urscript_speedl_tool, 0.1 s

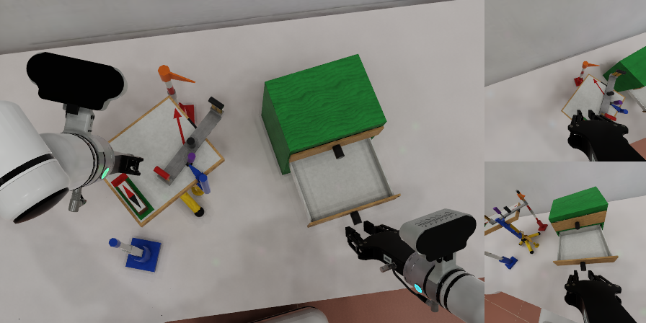R 204 853 107, -38 79 48, 92 26 30, 30. L -178 686 191, -2 95 30, 98 8 -20, 22. Camera 935, 0 97 26, 100 0 0

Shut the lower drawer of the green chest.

speedl(in_tool([0.046, 0.003, 0.035, 0.00, 0.00, 0.00]), a=5) # right
rq_move(130) # right
speedl(in_tool([-0.105, -0.122, -0.007, 0.13, 0.28, -0.30]), a=5) # left
rq_move(166) # left
